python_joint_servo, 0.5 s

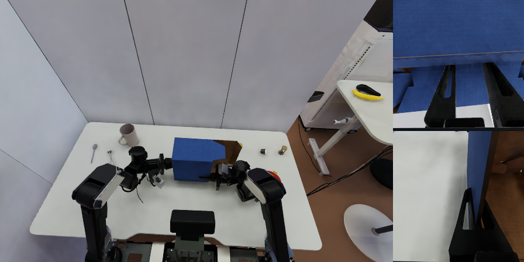R joints 23 131 -38 -86 68 -8, 316 -32 56, 0 100 -6, 100 1 1, 2. L joints -17 114 -41 -60 -57 103, 356 80 107, 27 -95 -13, -4 12 -99, 30. Camera -45 -3 853, 62 1 -78, 5 -100 3
right.servo_j([0.402, 2.279, -0.663, -1.497, 1.179, -0.147])
right.gripper.move(0.002)
left.servo_j([-0.299, 1.988, -0.708, -1.046, -0.988, 1.794])
left.gripper.move(0.030)

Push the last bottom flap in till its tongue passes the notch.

right.servo_j([0.402, 2.285, -0.669, -1.492, 1.174, -0.150])
right.gripper.move(0.000)
left.servo_j([-0.158, 1.930, -0.607, -1.038, -1.118, 1.850])
left.gripper.move(0.060)
